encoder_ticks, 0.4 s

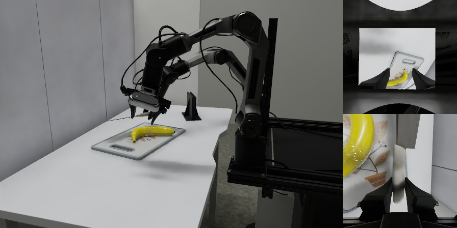R joints 45 138 -114 -34 63 -10, 438 0 77, 46 -15 -87, 81 -34 49, 26. L joints 15 88 -60 -19 54 -72, 326 326 161, 32 -19 -93, 94 19 29, 59. Camera -18 1148 411, 28 -92 -26, -96 -29 0
2556,3618,749,1656,2761,1939,26,2221,3051,1369,1829,2659,1226,59

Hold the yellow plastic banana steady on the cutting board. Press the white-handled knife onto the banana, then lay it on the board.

2569,3647,761,1549,2756,1939,0,2221,3051,1369,1829,2659,1225,60
